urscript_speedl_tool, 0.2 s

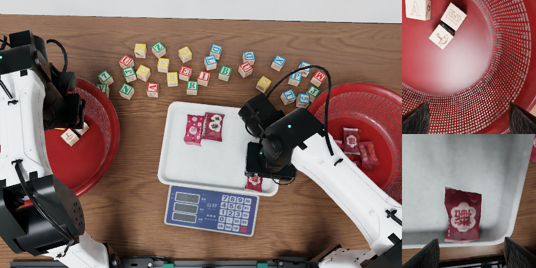R 171 762 197, 0 100 -1, 99 0 -12, 52. L -276 728 291, 0 100 -1, 100 0 1, 62. Camera 913, 4 94 35, 100 -4 0

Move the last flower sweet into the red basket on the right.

speedl(in_tool([-0.011, -0.016, 0.132, 0.02, 0.03, 0.14]), a=5) # right
rq_move(122) # right
speedl(in_tool([0.000, 0.000, 0.000, 0.00, 0.00, 0.00]), a=5) # left
rq_move(97) # left
